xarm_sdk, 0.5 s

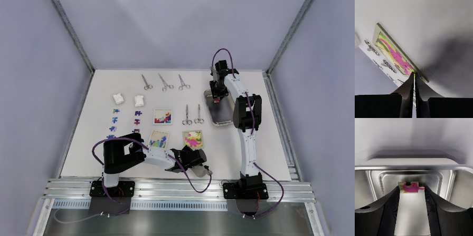R 520 -221 22, 33 5 -94, 22 -98 2, 36. L 205 -48 14, 58 -33 -74, -50 57 -65, 0. Camera -176 0 942, 52 1 -86, 2 -100 0
right.set_servo_cartesian([520.4, -221.4, 22.3, 178.7, -19.4, 13.0])
right.set_gripper_position(370)
left.set_servo_cartesian([204.7, -48.1, 14.3, -138.8, 9.8, -130.6])
left.set_gripper_position(0)

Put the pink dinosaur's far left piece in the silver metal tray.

right.set_servo_cartesian([521.2, -220.9, 25.2, 179.0, -19.8, 12.9])
right.set_gripper_position(522)
left.set_servo_cartesian([201.9, -45.4, 8.6, -140.3, 9.8, -131.3])
